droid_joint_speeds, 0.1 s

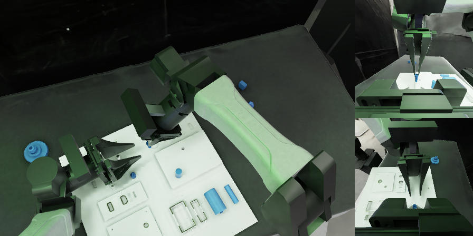R joints 19 128 123 -73 -43 -74, 414 -20 126, -8 70 -71, 99 13 1, 10. L joints -8 118 54 62 70 1, 411 30 95, 20 -98 -1, -98 -20 1, 32. Camera 166 9 772, 40 -15 -90, -32 -95 1

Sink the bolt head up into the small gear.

[0.00, 0.01, 0.02, 0.00, 0.00, 0.01, 0.93, 0.00, 0.01, 0.01, 0.00, 0.01, 0.01, 0.57]
